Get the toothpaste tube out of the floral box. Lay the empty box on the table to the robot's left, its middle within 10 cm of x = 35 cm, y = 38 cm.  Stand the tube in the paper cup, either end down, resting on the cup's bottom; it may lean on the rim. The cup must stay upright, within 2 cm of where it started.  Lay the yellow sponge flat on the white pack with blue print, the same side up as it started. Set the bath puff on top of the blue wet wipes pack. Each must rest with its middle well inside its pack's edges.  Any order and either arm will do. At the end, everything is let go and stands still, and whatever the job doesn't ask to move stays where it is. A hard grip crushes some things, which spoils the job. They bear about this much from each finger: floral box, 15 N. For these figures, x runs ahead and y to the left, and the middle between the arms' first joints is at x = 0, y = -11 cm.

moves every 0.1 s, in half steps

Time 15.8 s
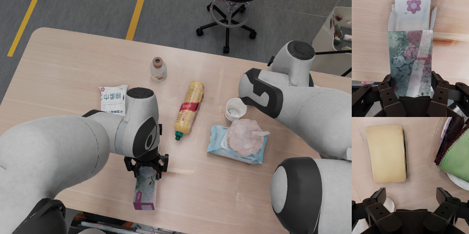C569 R579735352499600501589501454085e563603258 L478733285500586449600499497058e441586251

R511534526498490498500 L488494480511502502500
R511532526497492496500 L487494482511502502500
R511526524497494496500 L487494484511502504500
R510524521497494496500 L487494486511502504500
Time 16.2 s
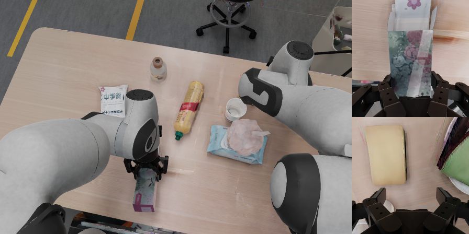C569 R579736353499600501590501456085e563604260 L478733284500586449600498496058e441586250

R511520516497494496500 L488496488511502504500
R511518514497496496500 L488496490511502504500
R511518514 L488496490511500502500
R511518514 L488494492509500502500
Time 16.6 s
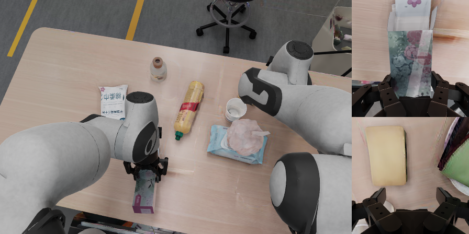C569 R579737354499600501590501457085e563605260 L477733283499587451600499496058e442585248

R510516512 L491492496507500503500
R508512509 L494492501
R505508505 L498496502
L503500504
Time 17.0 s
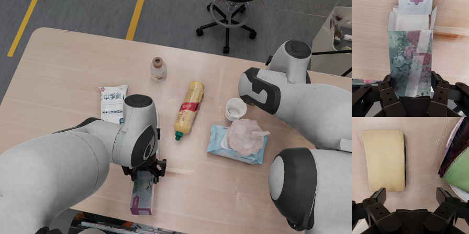C569 R581739356500600500591500458085e564607262 L476732282498589454600500496058e442584244

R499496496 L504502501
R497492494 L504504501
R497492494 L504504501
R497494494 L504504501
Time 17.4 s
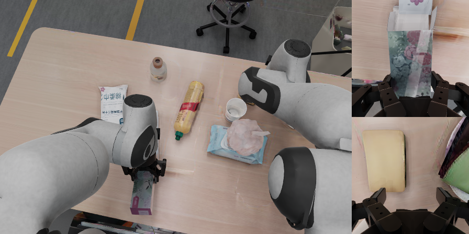C569 R580740356500600499591500459085e564608263 L476732282498589454600500496058e442584244

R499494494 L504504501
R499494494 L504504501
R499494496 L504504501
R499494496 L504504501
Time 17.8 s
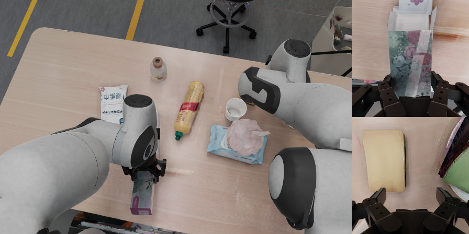C569 R580740356500600499591500458085e564607263 L476732282498589454600500496058e442584244

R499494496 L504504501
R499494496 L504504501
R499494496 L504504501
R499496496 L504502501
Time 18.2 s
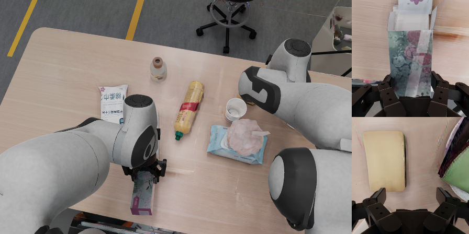C569 R580739356500600499591499458085e564607263 L476732282498588453600500496058e442584244

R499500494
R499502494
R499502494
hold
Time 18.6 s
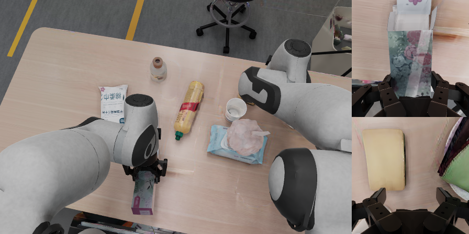C569 R580739355500600499591499458085e564607262 L477733282498588453600500496058e442585245

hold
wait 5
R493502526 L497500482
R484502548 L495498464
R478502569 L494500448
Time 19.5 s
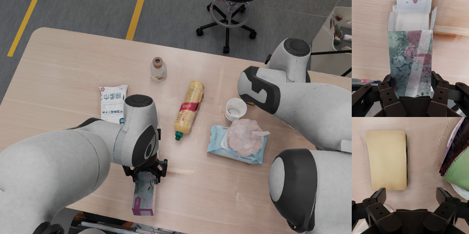C569 R579737357500600500591500458085e564607262 L477733281499588452600500497058e442584245

R475506586 L492498434
R479516585 L468478459510504500500
R482524581 L444456492518506501500
R484528576 L422438521526506499500
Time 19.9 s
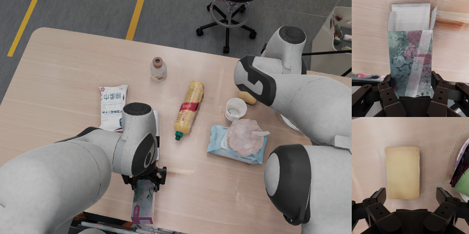C569 R576735366500600501591501458085e563610265 L475732276499588452600500498058e442584239

R489528559 L429440521524506500500
R492526544 L419450523522504500500
R496524531 L409462525520504500500
R496522523 L400470531520504500500
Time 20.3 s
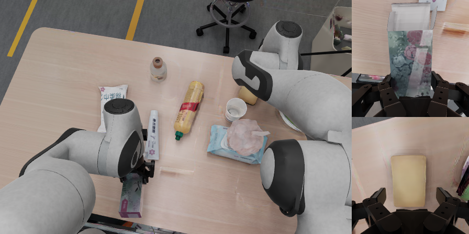C569 R575736370500600501591501458085e563614268 L467726282500592461600499499058e441583226

R497520519 L411478523516506501500
R497518517 L407484527517508503500
R497516517 L402490530517508505500
R499510516 L395494536519508505500
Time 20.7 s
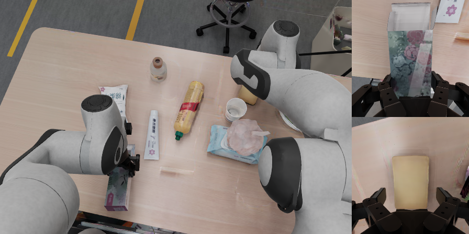C569 R574739371499600499591500458085e563616270 L456724287501594467600498500058e440583222

R502504512 L409494527515508503500
R505514507 L407494527515508503500
R504526501 L406494530517510505500
R504540497 L399494535519510505500
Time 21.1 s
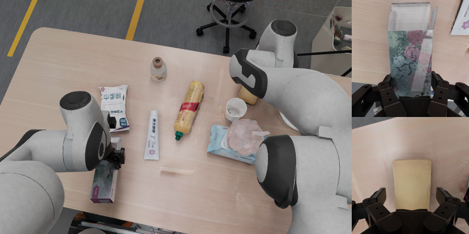C569 R574741372500600499591499458085e562618272 L445724293502596473600498500058e440583223

R502538498 L415494526515508505500
R502534502 L413494524515508505500
R501526506 L411494527515508505500
R501522506 L402496532515510505500
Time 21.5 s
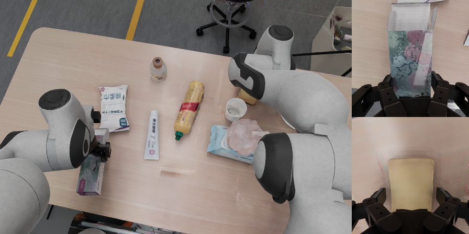C569 R574747372500600497591499458085e563621274 L435724298502598479600498500058e439582224

R501514506506500501500 L419498523513508504500
R501508506506500501500 L417500526511508504500
R501502506 L416502530511510504500
R501498504 L409504537513510504500
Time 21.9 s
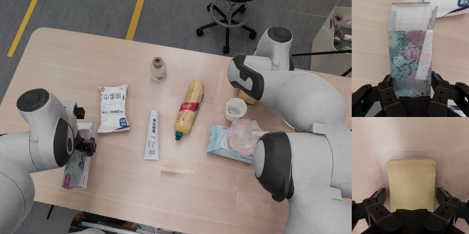C569 R574749372500600497591499458085e563622274 L424723303501599486600499500058e438582224

R501498504 L427506532509508502500
R501498504506500501476 L423510537508508501500
R502498500504500499476 L420512541510508500500
R501500496502500500479 L411514547513510502500
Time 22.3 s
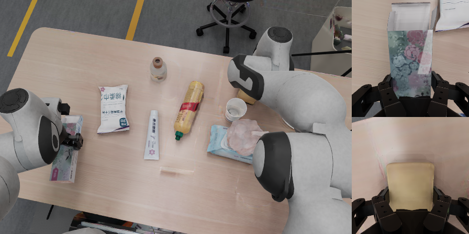C569 R575748373500600499591499458064e563622274 L412723309501600494600499500058e435582229

R501500492500500500494 L425514536509510502500
R501500492 L429532534507510503500
R501500492 L433550535504510501500
R501498494 L432564537504510501500
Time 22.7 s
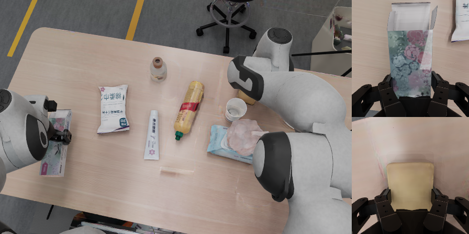C569 R575749373500600500591500458061e563622274 L402726314501600500600499500058e430583236

R501496494 L444558529502510502500
R501496494 L457572522498508502500
R501496494 L469582518498510502500
R501496496 L474594515498510502500
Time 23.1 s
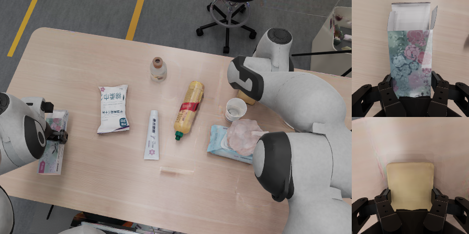C569 R575749373500600500591500458061e563622274 L396735317501600501600499499058e423585248

R501496496 L480578512498508502500
R499464496 L485564509498508500500
R497434496 L490546510498506502500
R495408497 L492534510500508502500
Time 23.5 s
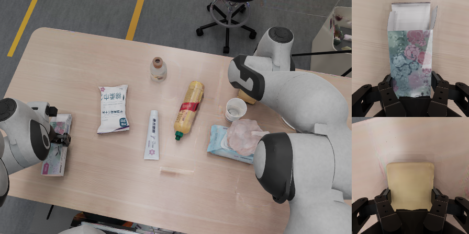C569 R575746373500600500591500458061e563620273 L395745317501600500600499499058e418589258

R493418495 L492522510501506504500
R484414491498498500500 L493512507500506502500
R473416489498496500500 L495506507500506502500
R463412487498494500500 L495502507500506502500
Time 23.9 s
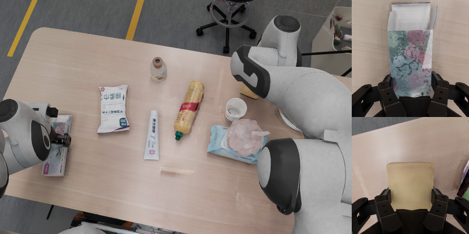C569 R574733373501600501591500459061e562614268 L395747317501600500600499499058e416590261

R463428489498494500500 L497502507500506502500
R459422489496494501500 L497502505500506502517
R459420489496492501500 L497502505500506502517
R455412490496492501500 L496502503500504502516
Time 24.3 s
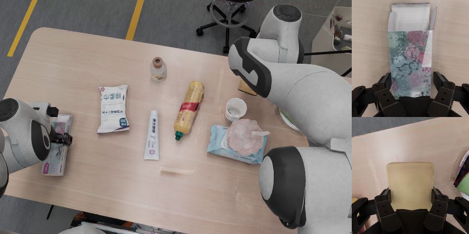C569 R570722372500600500592500461061e560608264 L394747318500600500600500496073e416590261

R462426493498494500500
R458424492498494500500
R453422490498494500500
R447418489498492500500
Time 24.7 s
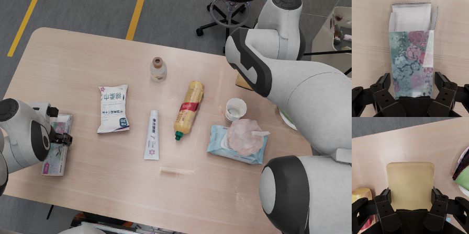C569 R565711371500600501593500464061e559604260 L394747318500600500600500495075e416590261

R455432490498494500500
R441440489498492500500
R430448487498492498500
R415452483498490498500
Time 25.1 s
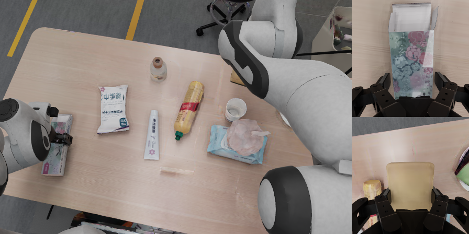C569 R557702370500600501595500468061e557600256 L394747318500600500600500496075e416590261

R426462485498492498500
R420472484498492500500 L502470500
R417480483498492500500 L500442500
R409488480496490501500 L502414498
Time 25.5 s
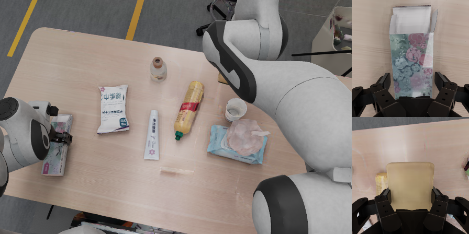C569 R546699368500600501596501472061e554599254 L394746319500600500600500496075e417590260

R424490484496492499500 L503412495
R420490484498492498500 L506398491
R416490485498492498500 L510392488
R405490483498490500500 L513386483
